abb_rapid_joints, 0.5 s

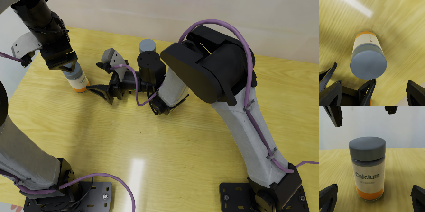R joints 42 139 60 74 -37 -1, 324 202 59, 18 98 -7, 98 -18 -4, 81. L joints 6 97 79 -66 1 -110, 330 262 138, 11 0 -99, 90 43 10, 69. Camera -53 13 600, 46 1 -89, 1 -100 0
T_ROB_R: MoveAbsJ [42.2,139.0,59.7,74.3,-37.3,-0.7], vmax, fine, tool0;
T_ROB_R: g_MoveTo 80.8;
T_ROB_L: MoveAbsJ [6.0,97.2,79.3,-65.8,0.6,-109.6], vmax, fine, tool0;
T_ROB_L: g_MoveTo 69.1;

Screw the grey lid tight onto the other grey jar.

T_ROB_R: MoveAbsJ [45.8,148.7,72.9,73.3,-36.4,-0.4], vmax, fine, tool0;
T_ROB_R: g_MoveTo 68.3;
T_ROB_L: MoveAbsJ [6.0,103.6,78.9,-65.2,0.3,-109.6], vmax, fine, tool0;
T_ROB_L: g_MoveTo 70.3;
